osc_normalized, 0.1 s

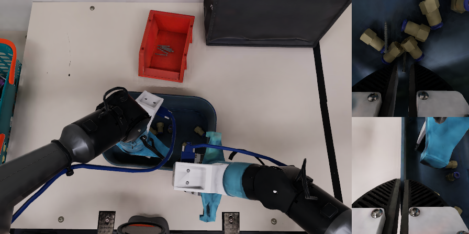R 172 -33 69, 17 59 -79, 99 -8 15, 3. L 226 69 15, -4 4 -100, -42 -91 -2, 14. Camera 110 -25 691, 28 0 -96, 1 -100 0

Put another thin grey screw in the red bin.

[0.000, 0.000, 0.000, 0.000, 0.000, 0.000, 1.00, -0.003, -0.009, -0.001, -0.012, -0.004, 0.008, 1.00]
